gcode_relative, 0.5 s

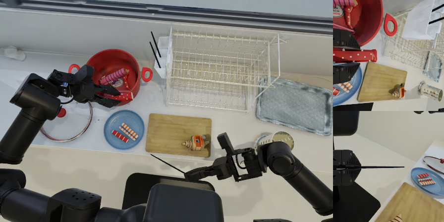R 160 -51 125, -32 80 -51, 48 -33 -81, 5. L 430 281 181, 15 -65 -74, -95 -29 6, 32. Camera 147 35 1019, 29 4 -96, 13 -99 0

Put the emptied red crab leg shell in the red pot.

T1 G91 G1 X0.0 Y0.0 Z0.0 A-0.1 B0.0 C0.1 S0.0
T2 G91 G1 X96.8 Y53.3 Z-28.7 A7.9 B-1.4 C18.1 S0.0
